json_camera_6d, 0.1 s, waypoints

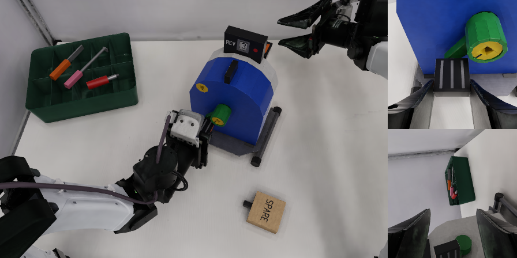R 226 -244 721, -73 -41 56, 26 59 76, 59. L 16 5 668, 45 -71 54, 89 36 -27, 40. Camera 703, -5 -50 -86
{"right": {"position": [0.226, -0.244, 0.721], "rotation": [0.639, -0.697, 0.325, 0.256, 0.592, 0.765], "gripper": 0.059}, "left": {"position": [0.016, 0.005, 0.668], "rotation": [0.001, -0.608, -0.794, 0.893, 0.359, -0.273], "gripper": 0.040}}

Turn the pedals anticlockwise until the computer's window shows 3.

{"right": {"position": [0.226, -0.244, 0.721], "rotation": [0.633, -0.700, 0.332, 0.252, 0.591, 0.766], "gripper": 0.060}, "left": {"position": [0.016, 0.006, 0.668], "rotation": [0.019, -0.604, -0.797, 0.892, 0.370, -0.259], "gripper": 0.000}}
